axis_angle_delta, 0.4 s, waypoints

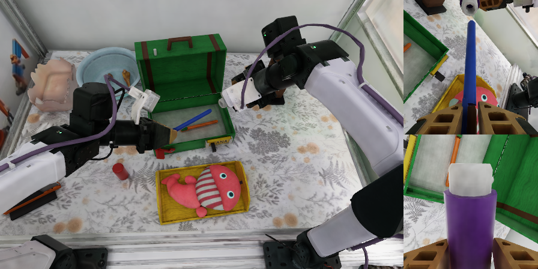R 387 -147 214, 36 36 -86, 73 47 50, 33. L 270 36 207, 19 -90 -38, -65 -41 64, 10. Camera -5 1 702, 48 -7 -88, -4 -100 6

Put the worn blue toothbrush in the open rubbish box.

right position: 0.0 0.0 0.0; gripper: 2.2
left position: 5.8 13.2 -2.3; rotation: 0.62 0.08 0.78 26.5; gripper: 0.0
